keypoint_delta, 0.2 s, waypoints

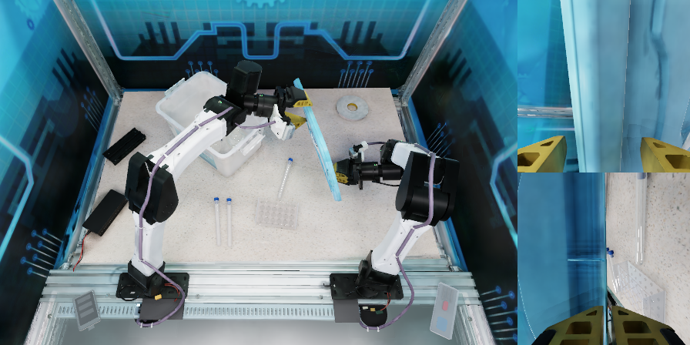R 226 837 484, -94 32 15, 29 94 -18, 2. L 120 633 551, 97 24 4, -22 94 -25, 46. Camera 953, 0 87 50, 100 0 0

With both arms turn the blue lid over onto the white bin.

R500500500501504499499496501 L502499503502495509499503508
